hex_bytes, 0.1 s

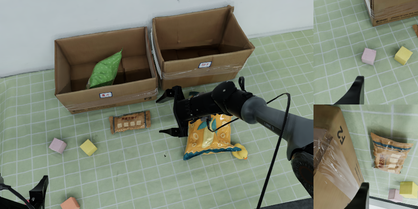R 20 655 264, -68 73 9, 11 22 -97, 84. L -273 491 57, 0 70 71, 100 6 -6, 89. Camera 755, 0 91 42, 100 0 0

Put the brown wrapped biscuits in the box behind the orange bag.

81D7EC8957F67E882D2CA7D17D87C483B8507E5190
